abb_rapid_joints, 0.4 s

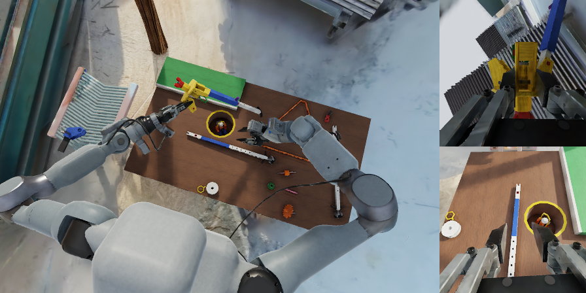R joints -149 -50 80 82 62 9 -43, 465 -55 326, -8 71 -71, 99 11 0, 35. L joints 68 -27 -3 -107 76 2 -25, 489 150 463, 72 -69 4, 42 40 -82, 22. Camera 115 -83 1541, 23 7 -97, 30 -95 0
T_ROB_R: MoveAbsJ [-149.2,-49.6,79.8,82.5,62.0,8.7,-43.0], vmax, fine, tool0;
T_ROB_R: g_MoveTo 35.1;
T_ROB_L: MoveAbsJ [68.3,-27.4,-3.4,-107.0,75.9,1.8,-25.5], vmax, fine, tool0;
T_ROB_L: g_MoveTo 22.4;

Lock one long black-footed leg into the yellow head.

T_ROB_R: MoveAbsJ [-152.2,-54.7,78.5,83.9,60.6,0.2,-33.4], vmax, fine, tool0;
T_ROB_R: g_MoveTo 36.0;
T_ROB_L: g_MoveTo 0.0;
